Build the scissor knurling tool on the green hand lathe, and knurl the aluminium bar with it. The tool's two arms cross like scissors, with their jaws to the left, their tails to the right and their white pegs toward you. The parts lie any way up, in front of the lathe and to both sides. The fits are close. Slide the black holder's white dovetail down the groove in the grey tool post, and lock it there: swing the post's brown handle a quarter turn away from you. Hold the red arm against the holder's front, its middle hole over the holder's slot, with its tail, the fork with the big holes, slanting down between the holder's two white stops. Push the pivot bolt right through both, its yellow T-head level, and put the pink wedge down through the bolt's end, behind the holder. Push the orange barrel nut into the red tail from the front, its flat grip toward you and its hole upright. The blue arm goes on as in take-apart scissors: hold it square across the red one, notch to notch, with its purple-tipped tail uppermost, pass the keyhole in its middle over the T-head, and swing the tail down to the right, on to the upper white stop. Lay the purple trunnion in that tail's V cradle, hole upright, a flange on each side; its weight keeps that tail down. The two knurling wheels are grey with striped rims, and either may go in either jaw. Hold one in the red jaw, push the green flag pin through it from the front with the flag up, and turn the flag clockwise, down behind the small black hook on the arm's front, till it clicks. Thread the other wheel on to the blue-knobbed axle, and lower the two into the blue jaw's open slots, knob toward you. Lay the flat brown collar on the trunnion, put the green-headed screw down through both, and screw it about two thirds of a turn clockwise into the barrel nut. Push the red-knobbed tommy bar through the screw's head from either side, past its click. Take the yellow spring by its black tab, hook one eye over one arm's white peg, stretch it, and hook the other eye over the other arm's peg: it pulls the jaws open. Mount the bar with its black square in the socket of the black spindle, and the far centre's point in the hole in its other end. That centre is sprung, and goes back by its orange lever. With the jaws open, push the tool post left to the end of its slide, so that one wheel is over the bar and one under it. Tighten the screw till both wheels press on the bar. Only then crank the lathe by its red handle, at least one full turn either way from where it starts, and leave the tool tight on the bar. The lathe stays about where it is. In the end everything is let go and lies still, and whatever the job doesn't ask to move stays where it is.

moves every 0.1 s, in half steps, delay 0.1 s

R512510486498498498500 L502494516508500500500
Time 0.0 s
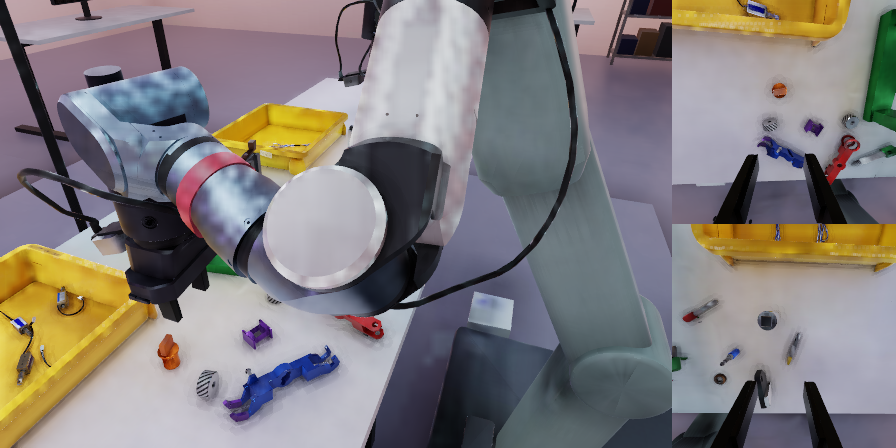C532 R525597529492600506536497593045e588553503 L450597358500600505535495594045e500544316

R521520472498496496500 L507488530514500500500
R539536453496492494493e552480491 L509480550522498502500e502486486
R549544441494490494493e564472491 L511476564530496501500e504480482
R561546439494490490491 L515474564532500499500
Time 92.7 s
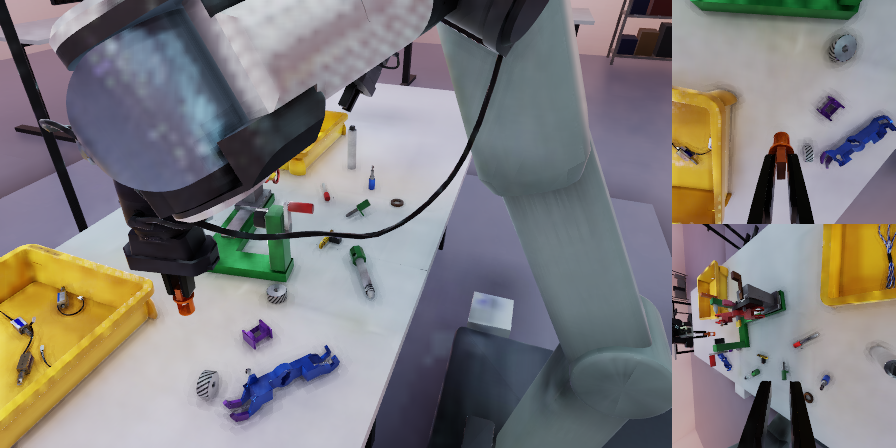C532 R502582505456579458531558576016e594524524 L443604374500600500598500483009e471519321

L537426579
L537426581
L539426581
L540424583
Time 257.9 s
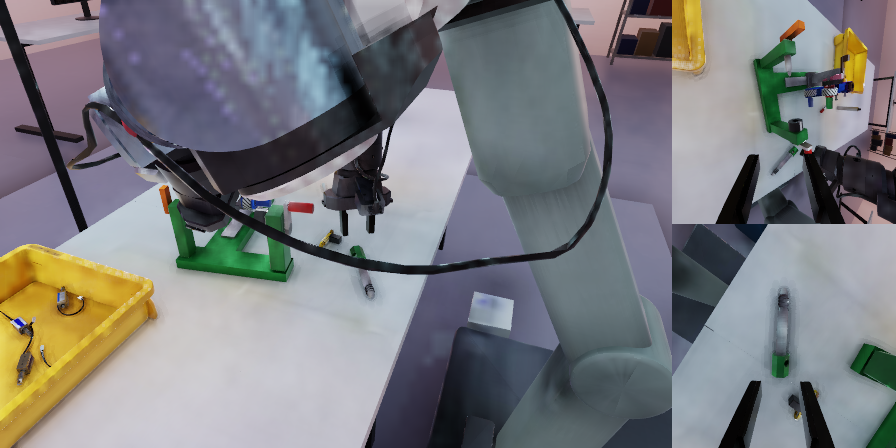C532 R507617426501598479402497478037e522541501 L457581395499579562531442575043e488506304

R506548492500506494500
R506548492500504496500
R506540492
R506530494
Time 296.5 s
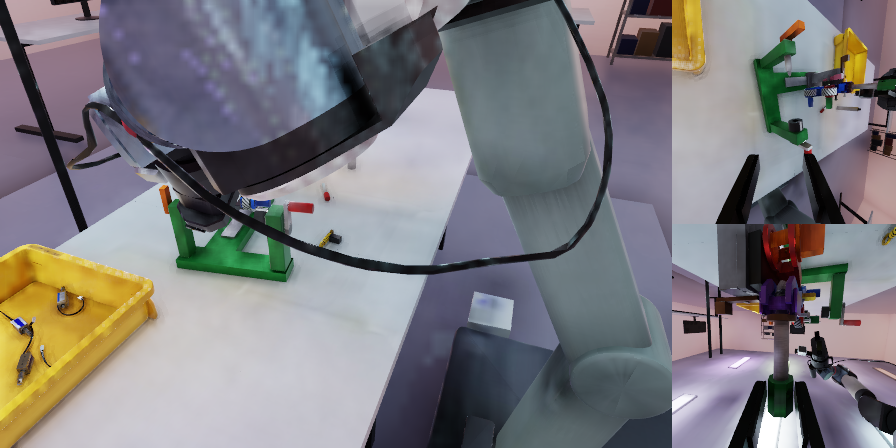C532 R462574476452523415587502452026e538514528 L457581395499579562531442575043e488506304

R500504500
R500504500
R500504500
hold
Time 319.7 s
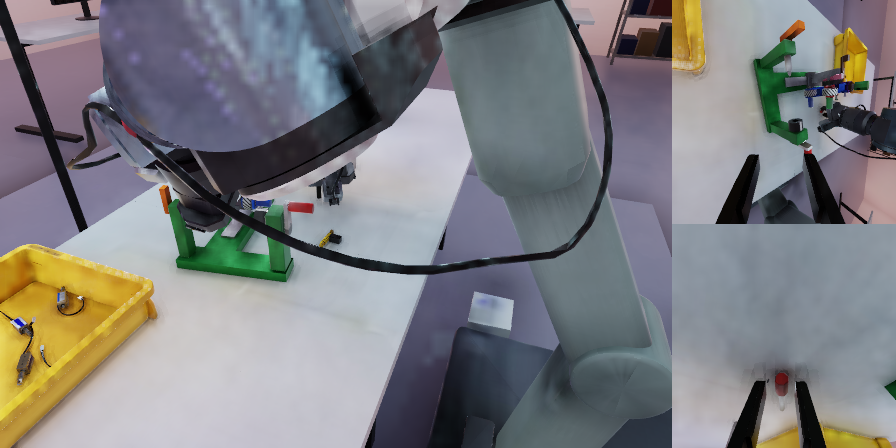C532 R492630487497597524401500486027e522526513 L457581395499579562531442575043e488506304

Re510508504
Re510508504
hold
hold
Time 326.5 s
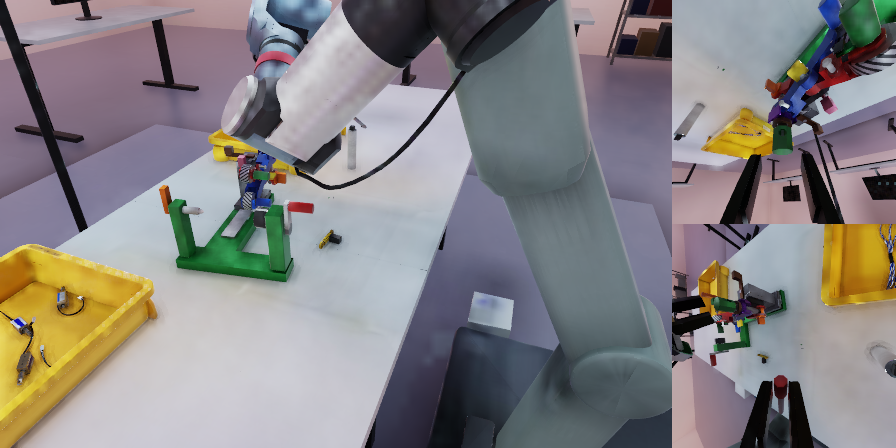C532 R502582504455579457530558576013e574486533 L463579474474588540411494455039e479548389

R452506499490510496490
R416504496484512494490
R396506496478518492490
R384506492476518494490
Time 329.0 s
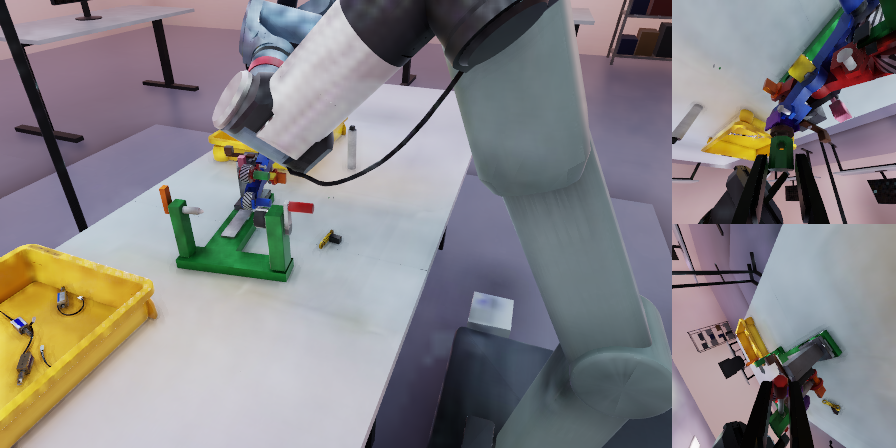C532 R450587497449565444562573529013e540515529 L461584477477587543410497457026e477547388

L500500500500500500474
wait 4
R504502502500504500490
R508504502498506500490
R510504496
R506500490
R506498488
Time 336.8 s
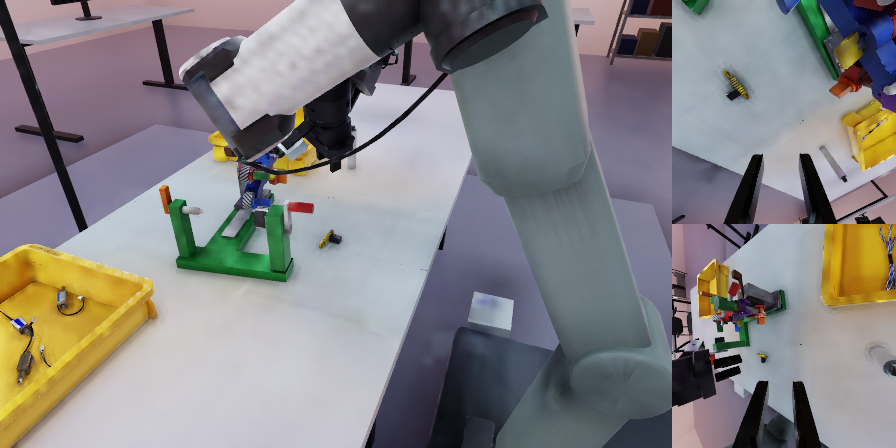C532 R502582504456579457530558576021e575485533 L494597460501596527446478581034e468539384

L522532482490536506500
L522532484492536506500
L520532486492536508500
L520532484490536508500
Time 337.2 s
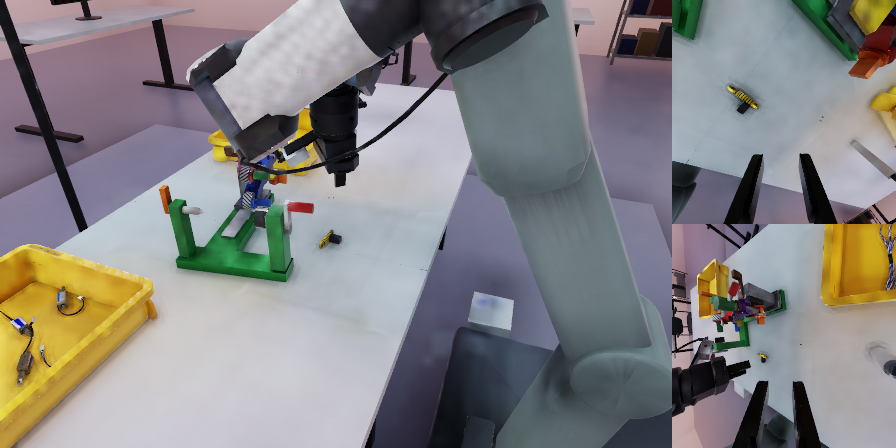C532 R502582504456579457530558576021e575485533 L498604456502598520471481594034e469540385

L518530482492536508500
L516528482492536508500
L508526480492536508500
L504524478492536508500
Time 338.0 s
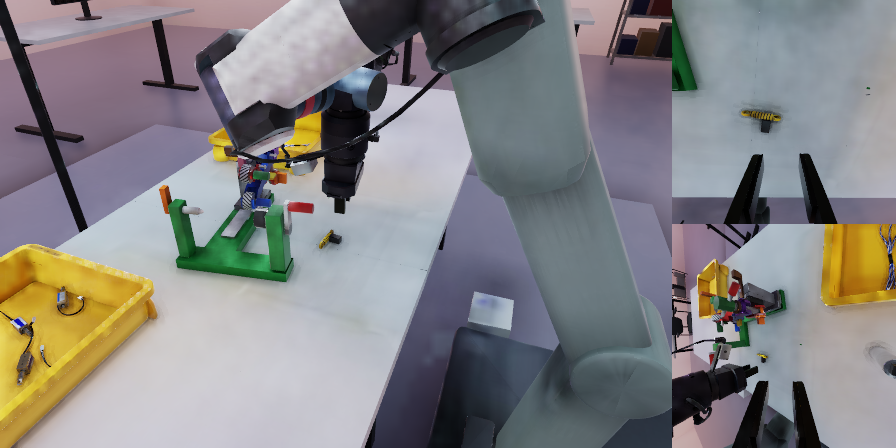C532 R502582504456579457530558576021e575485533 L501614446497600507527494596034e470539388

L490514476494524506500
L492510482496518504500
L496504492498510502500
L496500498
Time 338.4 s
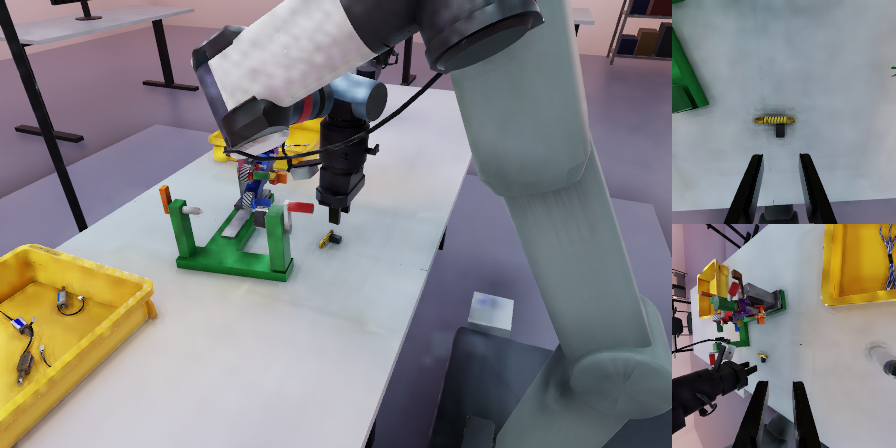C532 R502582504456579457530558576021e575485533 L499617442495600504542499591034e469538386

hold
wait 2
L498520502500500498494
L496542502498500498494
L498550500496500498495
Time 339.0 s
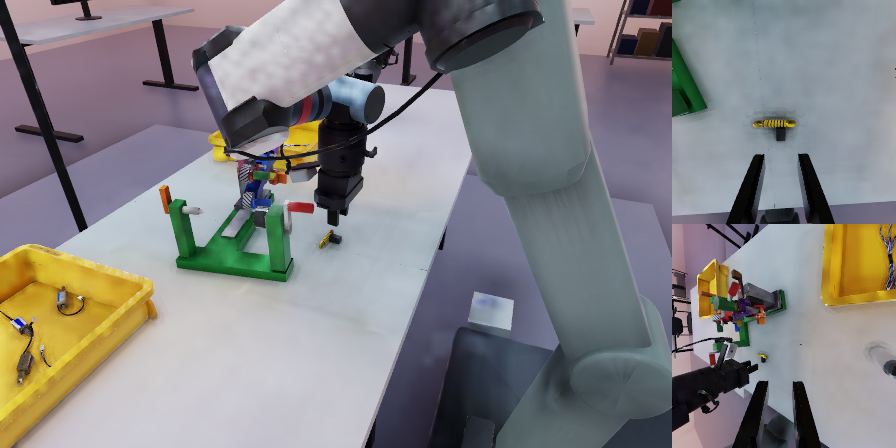C532 R502582504456579457530558576021e575485533 L498620442495600504543499590030e469539386

L500548502
L500540500
L500532498
L502518500
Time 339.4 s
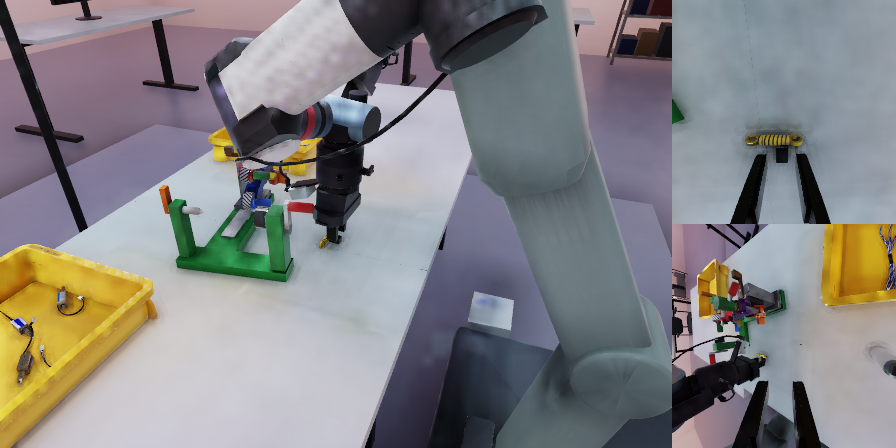C532 R502582504456579457530558576021e575485533 L498628442496600502543500590027e472542387

L502506500
L502502502500500498473
L500502502500500498473
L500500502500500498487
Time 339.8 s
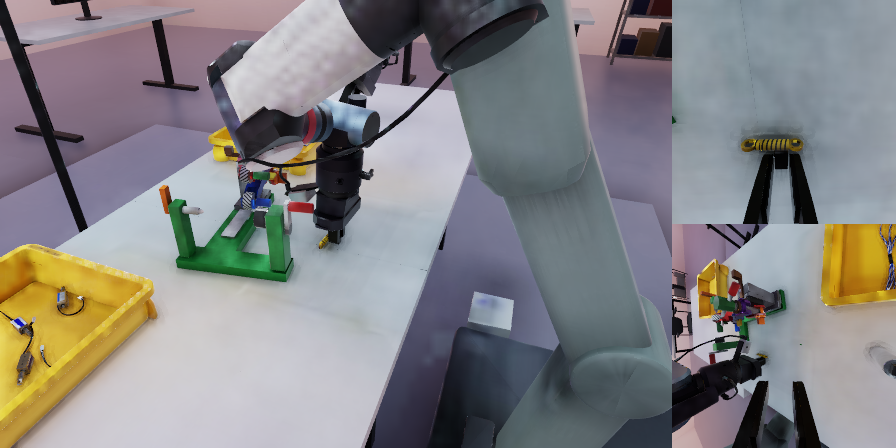C532 R502582504456579457530558576021e575485533 L498630442497600502543500590013e473543387

L502500500500500500488
L502500500500500500488
hold
hold
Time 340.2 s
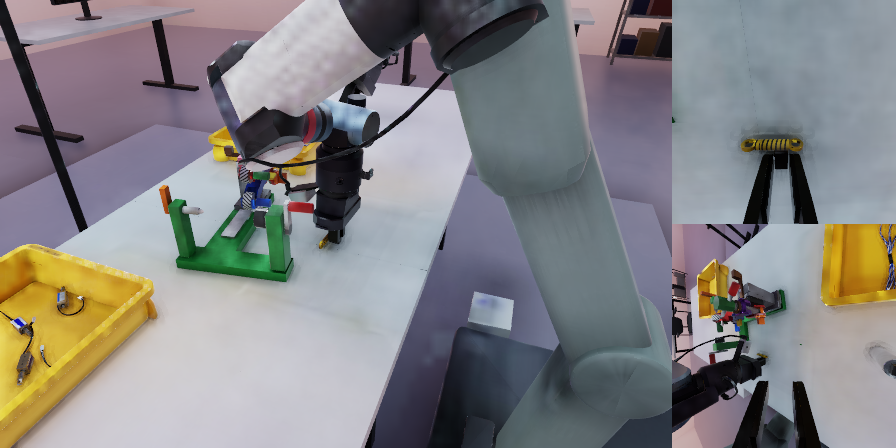C532 R502582504456579457530558576021e575485533 L498630442497600502543499590013e472543387

L500484500
L500468500
L496460502
L496460502e492494492
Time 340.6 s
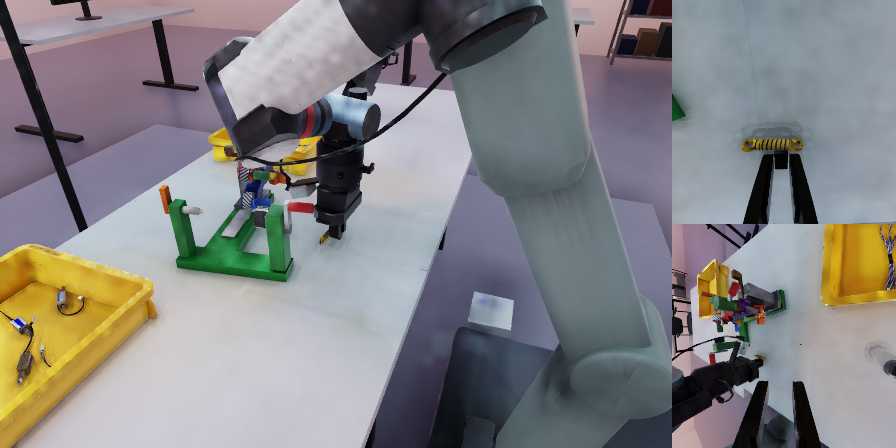C532 R502582504456579457530558576021e575485533 L498626442497600502543500590013e471541387

L496476502e498500492
L498494502
hold
hold
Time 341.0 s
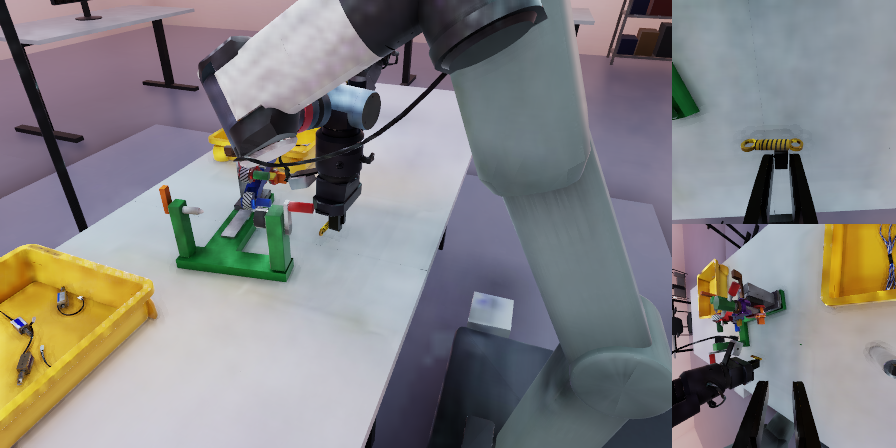C532 R502582504456579457530558576021e575485533 L498622442497600502543499590013e470541386

L502480502500498500490
L506460504498496500490
L508432508498492500490
L510414512498490500490
L486412526498490498490
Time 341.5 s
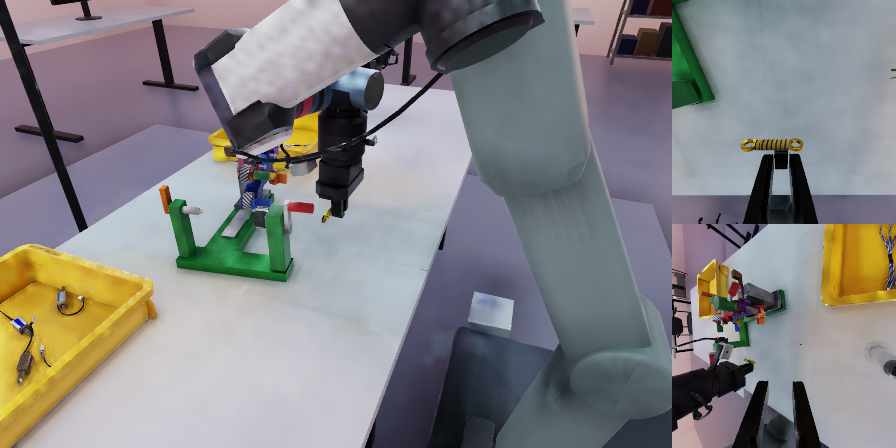C532 R502582504456579457530558576021e575485533 L500612442498600499538501592013e469537388

L463418539496490498490
L433442547496488500490
L419462551498488500490
L419474545498488500490
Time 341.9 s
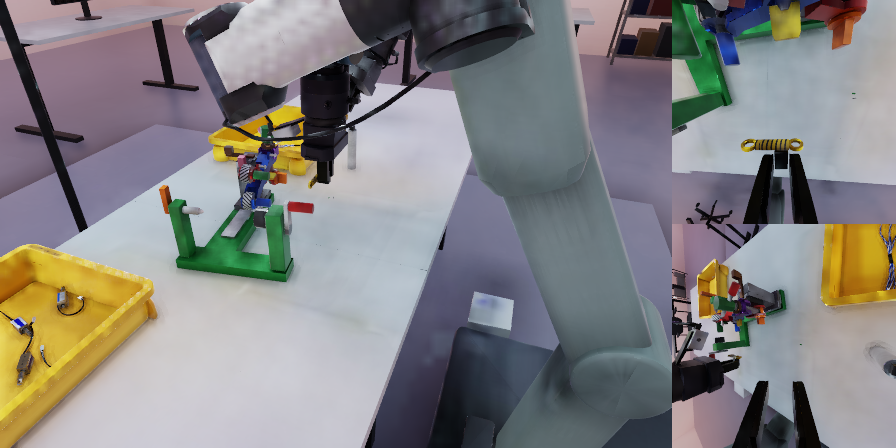C532 R502582504456579457530558576021e575485533 L490598450499600496531504595013e467530393

L427478543498490500490
L443486531
L456490519
L478496508e496482508
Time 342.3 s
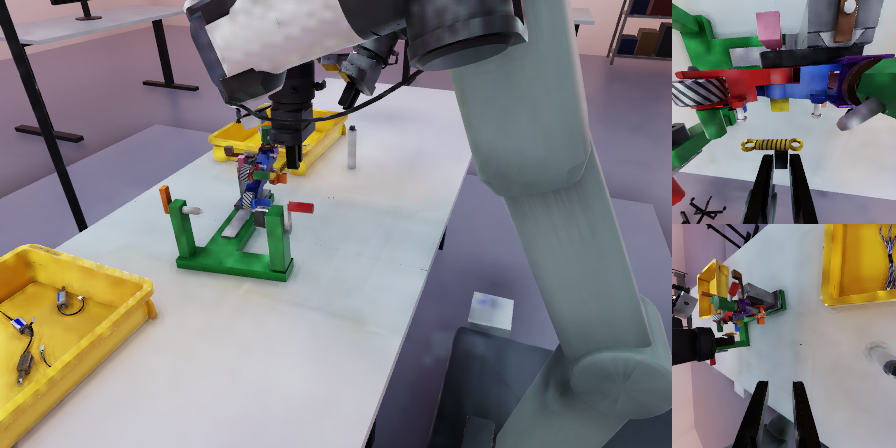C532 R502582504456579457530558576021e575485533 L476594457499600495526505596013e467525397

L494498504e498486506
hold
hold
hold
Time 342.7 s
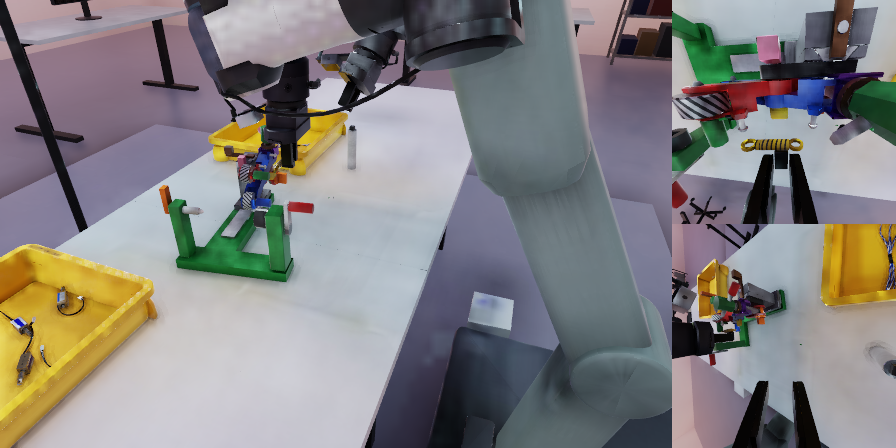C532 R502582504456579457530558576021e575485533 L474594458500600495526505596013e466523398

L492498502
L484498502
L484498502
L486498502
L494498502
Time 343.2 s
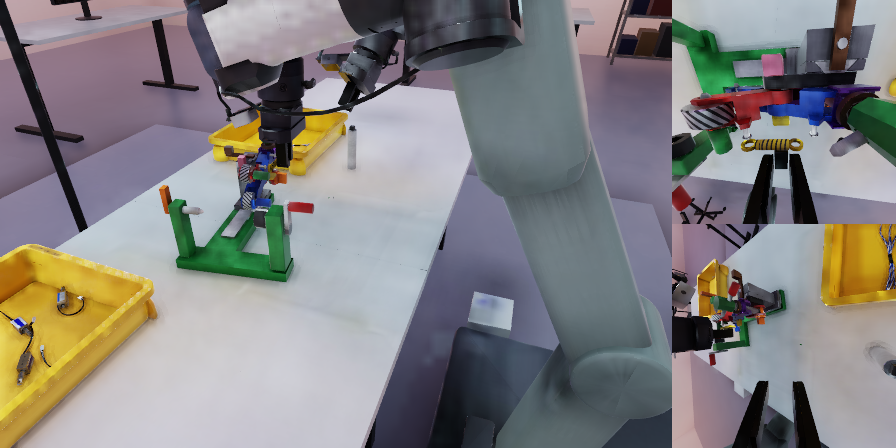C532 R502582504456579457530558576021e575485533 L471594458499600495526505596013e466523398

hold
hold
hold
L500498502500500502490
hold
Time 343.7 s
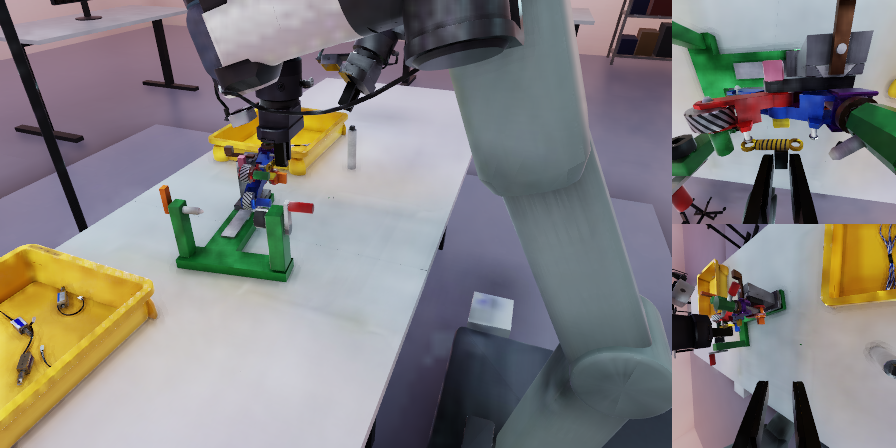C532 R502582504456579457530558576021e575485533 L471594458499600495526505597013e466522398

L498500502
L496500502
L494500502
L494500502
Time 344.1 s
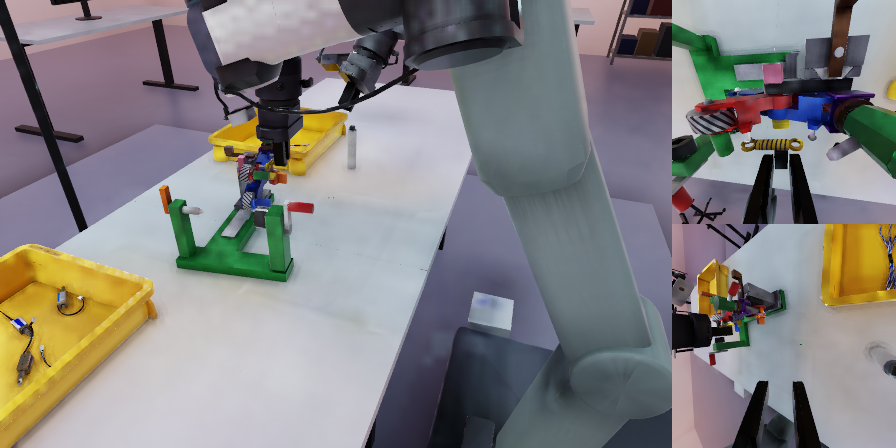C532 R502582504456579457530558576021e575485533 L470593458499600495526506596013e466522398

Le498488506
Le498486506
L492500500
L492500500
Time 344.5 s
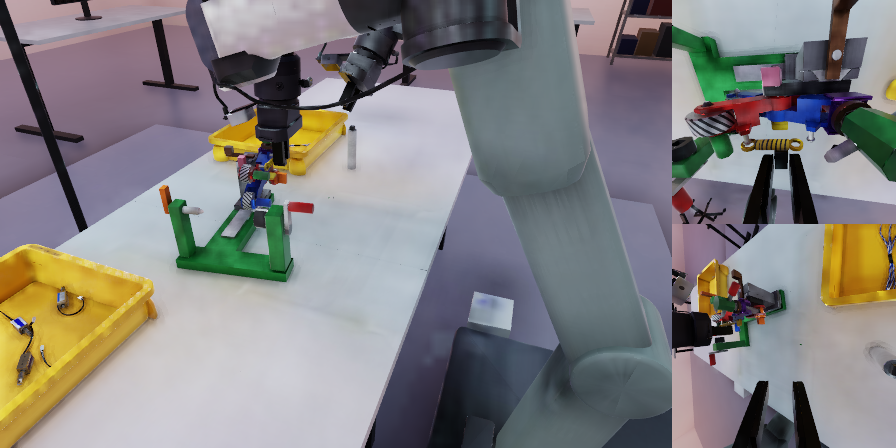C532 R502582504456579457530558576021e575485533 L470594459499600495526505596013e466521399

L494500500
L494500502
L494500502
L500500500
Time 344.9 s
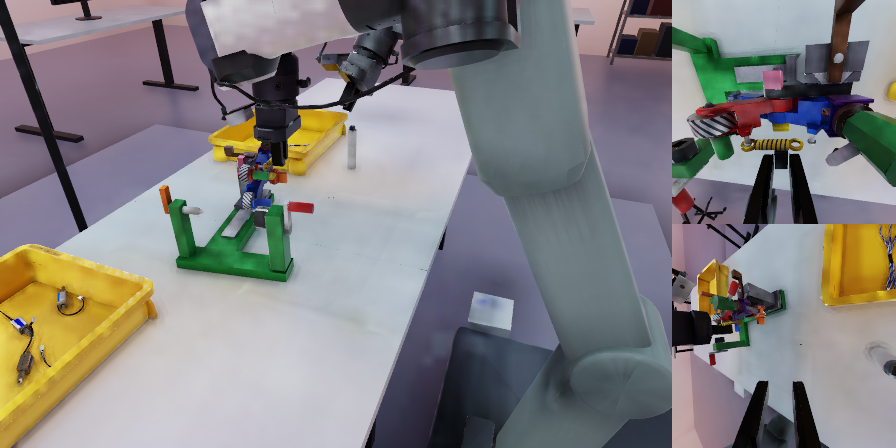C532 R502582504456579457530558576021e575485533 L469594459499600494526506596013e466520399

hold
hold
hold
hold
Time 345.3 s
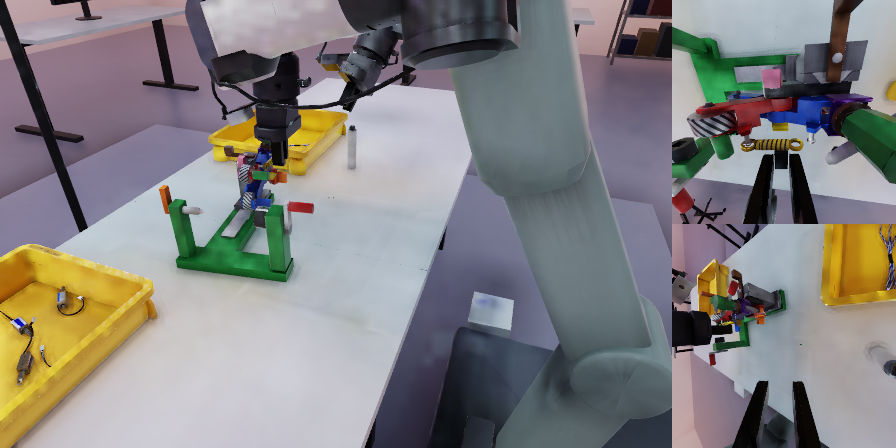C532 R502582504456579457530558576021e575485533 L469593459499600495526506596013e466520399

L496500500500500498490
L496500500502502496490
L494498500
L500500500
L500500500
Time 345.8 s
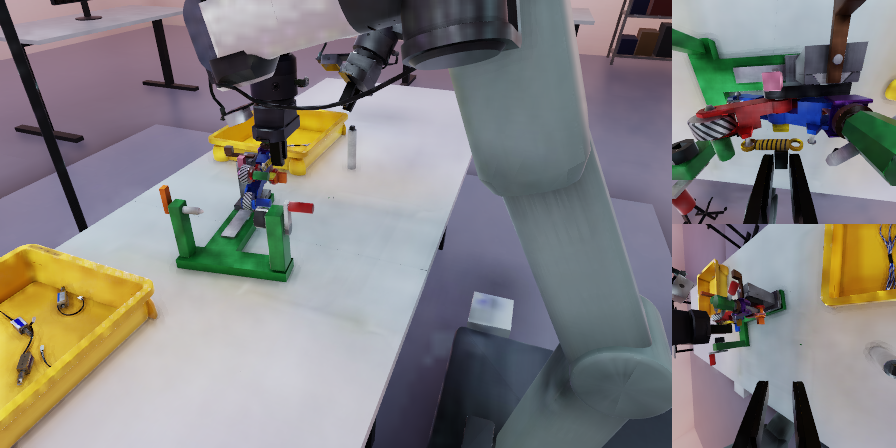C532 R502582504456579457530558576021e575485533 L469593458500600495527504596013e465520398

hold
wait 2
L498500500
L496500500
hold
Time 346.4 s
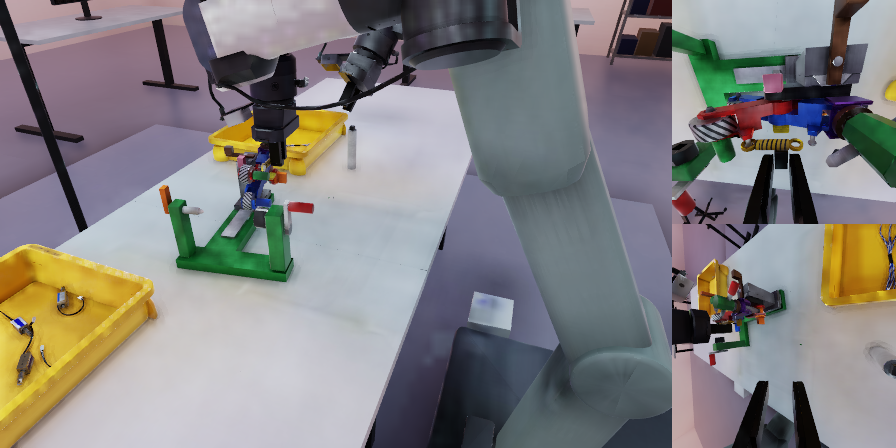C532 R502582504456579457530558576021e575485533 L469594458500600495527504596013e465520398

L498500502
L496500502
L496498502
hold
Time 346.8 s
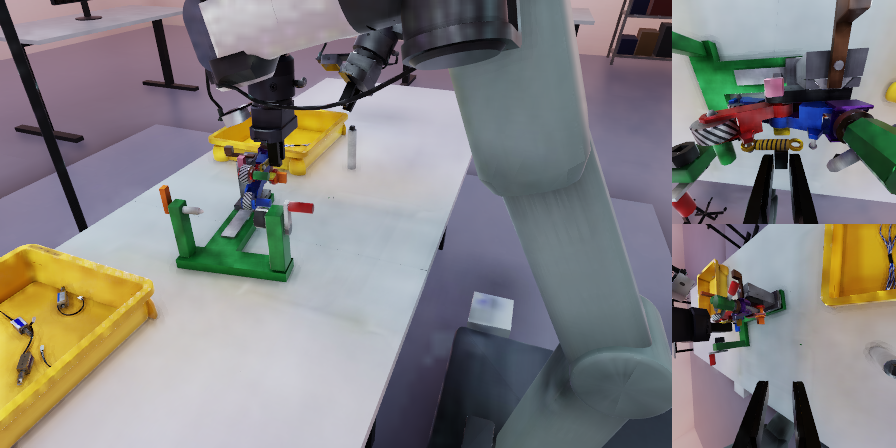C532 R502582504456579457530558576021e575485533 L468594458500600495527504596013e465520398

hold
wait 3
L502500500500508500490
L504500498500514500490
L506500498500518498490
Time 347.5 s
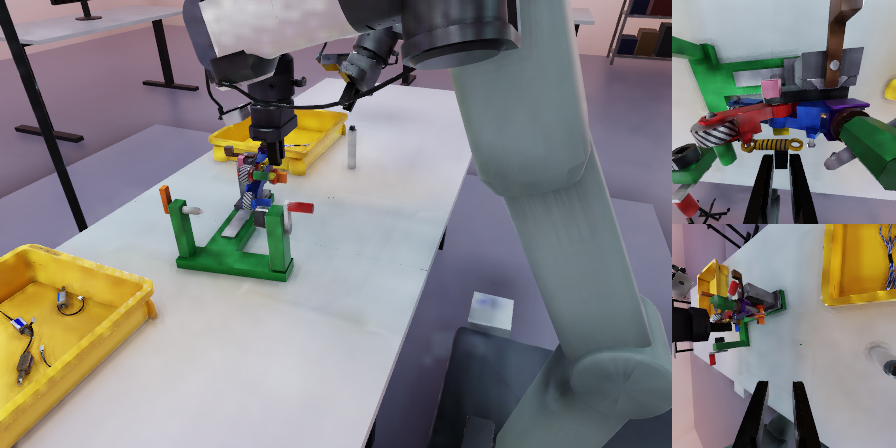C532 R502582504456579457530558576021e575485533 L468593459500600496530504595013e465520398

L504500496502520498490
L504500500502514500490
L504502504500508500490
L506502512
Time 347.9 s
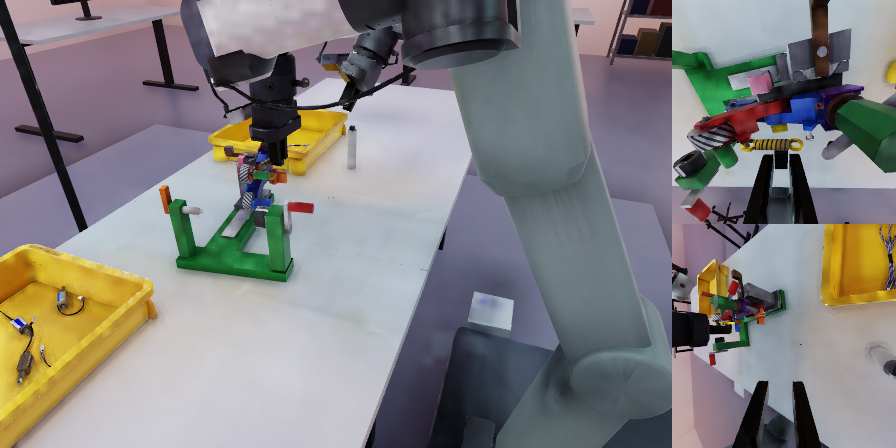C532 R502582504456579457530558576021e575485533 L469593458501600496541503591013e465520398

L508500518502500500490
L508500520502496500490
L506500522502494500490
L504500514
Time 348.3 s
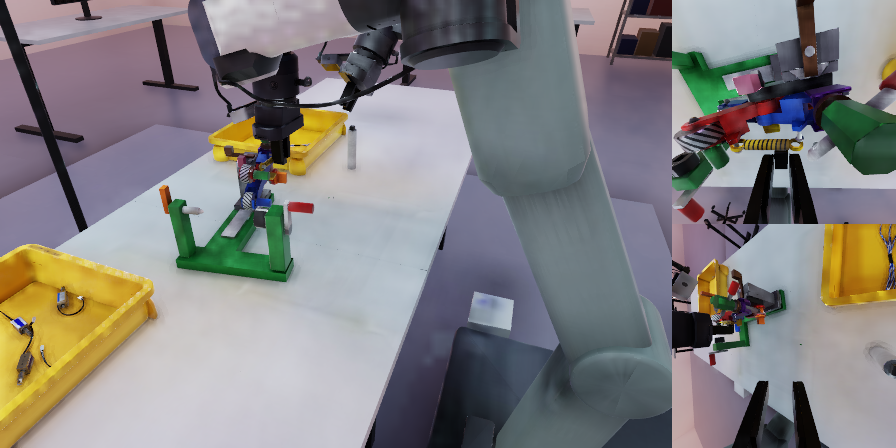C532 R502582504456579457530558576021e575485533 L470594461501600496540503592013e466520400

L502500506
L502500504
L502500504
L502500504
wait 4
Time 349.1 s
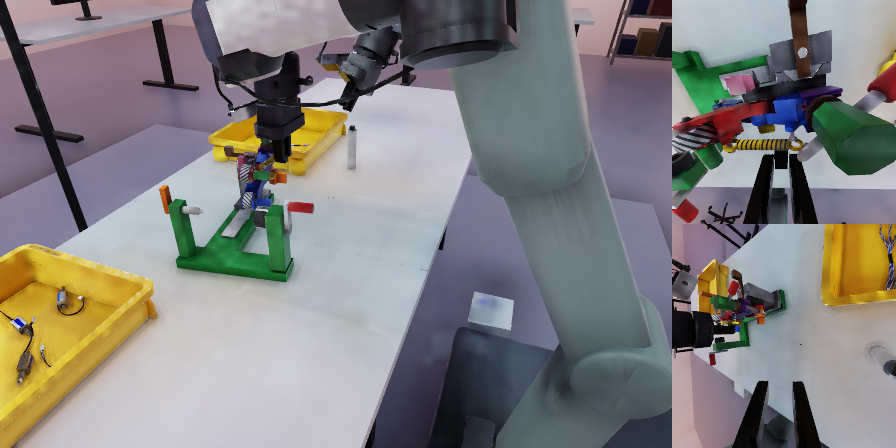C532 R502582504456579457530558576021e575485533 L470594462501600497539503592013e467520401

L500500500500498502490
hold
L498500500500494502490
L496500502500490502490
L496500502500492500490
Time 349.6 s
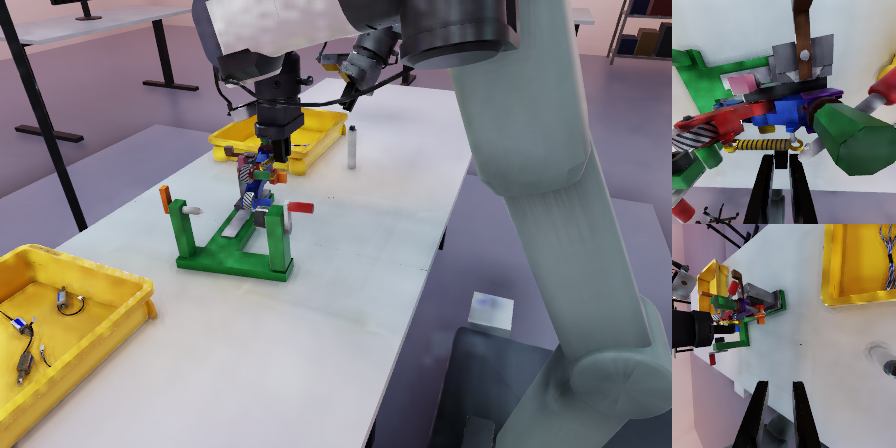C532 R502582504456579457530558576021e575485533 L470594463500600497536503593013e467520401

L496500502500492500490
L494500502500488502490
L496500502500490502490
L494498504500492502490
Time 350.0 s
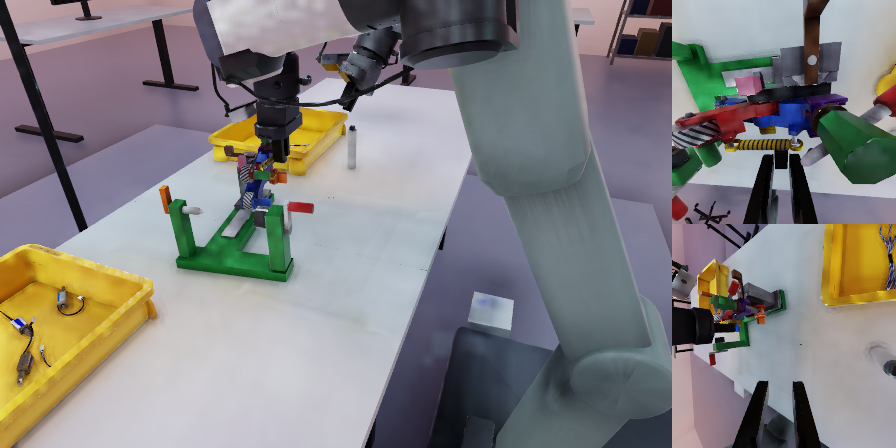C532 R502582504456579457530558576021e575485533 L470594463500600497530503595013e467520402

L492498504500490502490
L500500500500500500490
L500500500500500500490
hold
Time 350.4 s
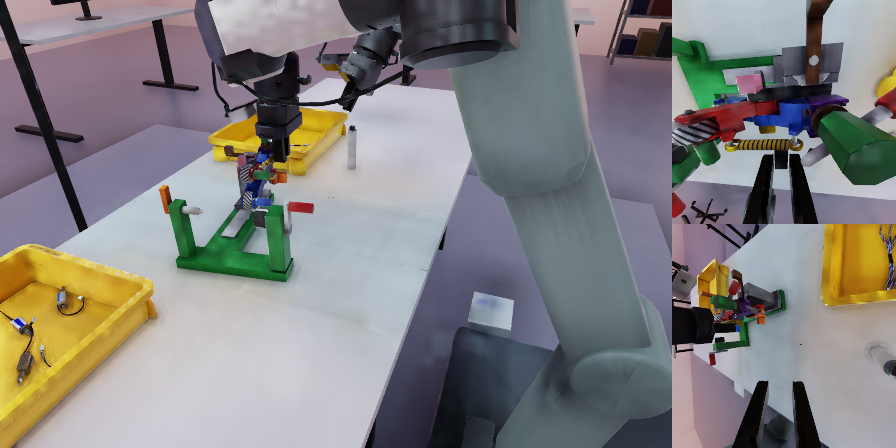C532 R502582504456579457530558576021e575485533 L470594463500600496528504596013e468520402

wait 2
L498500500
L498502498
L496500498
L494500500
L492500500
L490500500
